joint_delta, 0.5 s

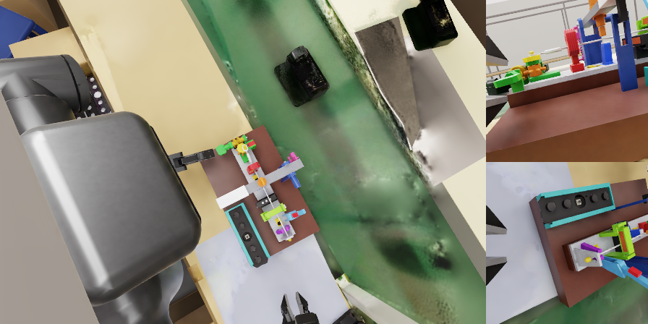R joints -21 -100 82 -119 -33 -7 18, 199 -328 149, 20 55 -81, 94 -34 0, 25. L joints 31 38 -63 -106 -76 60 27, 184 142 102, 96 -16 -22, -18 24 -95, 32. Camera 192 -67 973, 8 16 -98, 88 -48 0

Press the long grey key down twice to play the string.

R485510471468491561525499 L501557488426469493424500
